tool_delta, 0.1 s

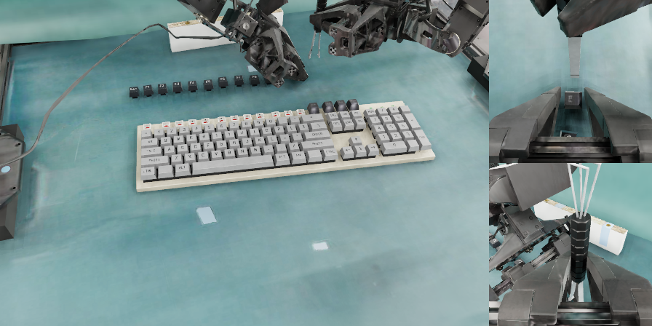R 122 358 651, -79 13 60, 61 0 80, 11. L 105 468 647, 75 65 14, 18 0 -98, 20. Camera 487, 1 74 67, 100 -1 0

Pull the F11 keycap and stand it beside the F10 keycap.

R500501496501501500489 L494500503500499499512
